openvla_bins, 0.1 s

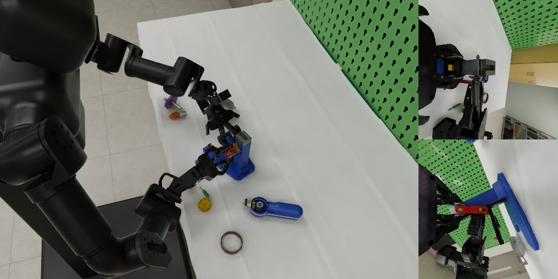R 68 43 1119, 80 -51 33, -57 -81 13, 19. L 87 12 1181, 52 85 -3, -80 47 -37, 43. Camera 1050, 0 -61 -79

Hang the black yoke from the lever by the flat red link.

128 127 128 127 127 128 15 128 128 128 128 128 128 73
